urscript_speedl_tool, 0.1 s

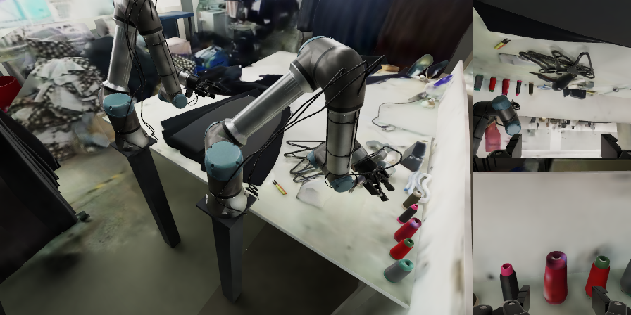R 588 666 541, 59 55 -59, -70 -1 -71, 66. L -102 495 1079, 90 31 -29, 29 4 96, 82. Camera 847, 0 66 75, 100 1 0

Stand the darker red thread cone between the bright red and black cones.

speedl(in_tool([0.006, -0.001, -0.014, 0.00, 0.00, 0.00]), a=5) # right
rq_move(62) # right
speedl(in_tool([0.000, 0.000, 0.000, 0.00, 0.00, 0.00]), a=5) # left
rq_move(16) # left
